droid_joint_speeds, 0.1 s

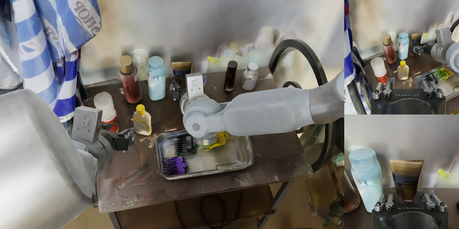R joints -160 -89 89 73 127 13 55, 699 76 59, 84 4 -54, 5 -100 0, 45. L joints 81 78 -7 -136 -144 -20 15, 445 250 229, 68 -24 -69, -34 -94 0, 48. Camera -10 184 957, 55 -6 -84, -11 -99 0

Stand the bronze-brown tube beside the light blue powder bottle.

[-0.02, -0.01, 0.00, -0.02, 0.00, 0.02, 0.00, 0.64, 0.00, 0.00, 0.00, 0.00, 0.00, 0.00, 0.00, 0.53]
